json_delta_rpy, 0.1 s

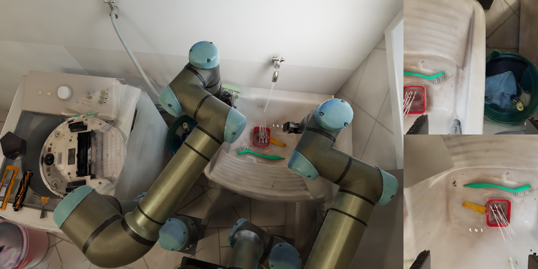R 434 -202 562, 25 -2 -97, -4 100 -3, 88. L 454 127 594, 0 -1 -100, -4 100 -1, 87. Camera 72 6 1391, 33 16 -93, 20 -97 -10

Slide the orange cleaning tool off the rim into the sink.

{"done": true}
